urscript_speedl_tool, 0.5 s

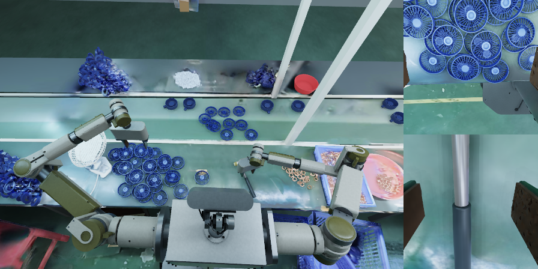R 263 1209 509, -1 100 0, 95 1 31, 60. L -315 927 532, 0 100 0, 100 0 -5, 84. Camera 1261, 0 84 54, 100 0 0

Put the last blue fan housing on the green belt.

speedl(in_tool([-0.026, 0.133, -0.160, 0.00, -0.01, -0.01]), a=5) # right
rq_move(0) # right
speedl(in_tool([0.000, 0.000, 0.000, 0.00, 0.00, 0.00]), a=5) # left
rq_move(0) # left
